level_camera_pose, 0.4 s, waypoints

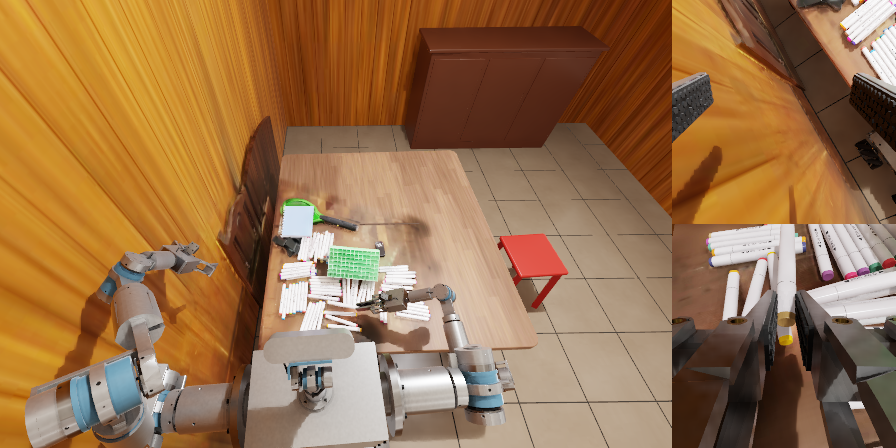R 94 1252 540, -81 58 8, 20 15 97, 13. L -448 866 550, -2 83 56, 83 32 -46, 93. Camera 1325, -1 78 62, 100 1 0
R523813385419558508520515597013 L388716388498583556583532454093

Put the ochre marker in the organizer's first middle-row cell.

R519794384425562520558548566000 L388717387
